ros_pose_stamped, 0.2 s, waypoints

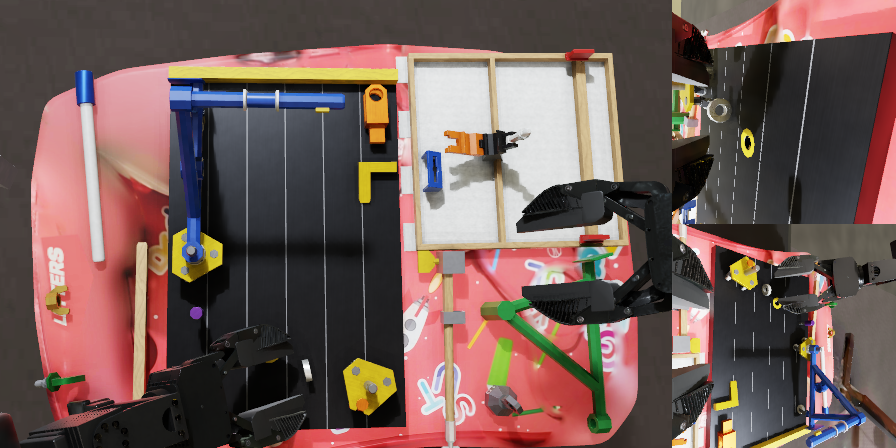R 360 -227 198, -3 76 -65, 100 4 0, 50. L 248 -7 56, 16 -72 -67, 98 21 1, 45. Camera 301 7 858, 14 -8 -99, -1 -100 8
right_pose: {position: {x: 0.3603, y: -0.2266, z: 0.1983}, orientation: {x: -0.629, y: -0.655, z: -0.290, w: 0.301}}
right_gripper: {position: 0.0505}
left_pose: {position: {x: 0.2476, y: -0.0065, z: 0.0557}, orientation: {x: 0.578, y: 0.709, z: -0.251, w: 0.318}}
left_gripper: {position: 0.0451}

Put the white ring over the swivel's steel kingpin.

right_pose: {position: {x: 0.3605, y: -0.2272, z: 0.1980}, orientation: {x: -0.628, y: -0.657, z: -0.290, w: 0.300}}
right_gripper: {position: 0.0499}
left_pose: {position: {x: 0.2483, y: -0.0100, z: 0.0503}, orientation: {x: 0.572, y: 0.712, z: -0.250, w: 0.322}}
left_gripper: {position: 0.0455}
